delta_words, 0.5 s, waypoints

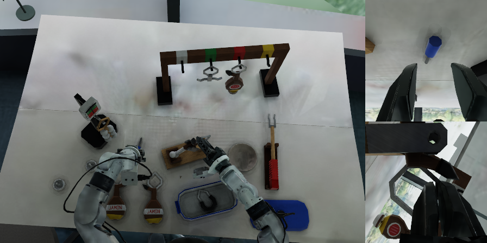R 64 1016 338, -57 18 80, -47 -87 -14, 6. L -149 1077 316, 2 90 43, -100 0 6, 36. Camera 1132, 1 93 37, 100 -1 0

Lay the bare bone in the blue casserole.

R right 1 up 32 close 6 L right 0 open 1
